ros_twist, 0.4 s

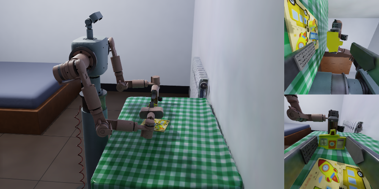R 401 49 113, -2 99 -10, 100 2 6, 63. L 401 105 110, -1 -100 -5, 0 -5 100, 82. Camera 518 -1776 869, -10 93 -34, 99 10 0

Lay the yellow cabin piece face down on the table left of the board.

right_twist: {linear: {x: 0.004, y: 0.007, z: 0.008}, angular: {x: 0.15, y: 0.12, z: -0.04}}
right_gripper: {position: 0.058}
left_twist: {linear: {x: 0.001, y: -0.006, z: 0.004}, angular: {x: -0.10, y: -0.03, z: 0.01}}
left_gripper: {position: 0.082}
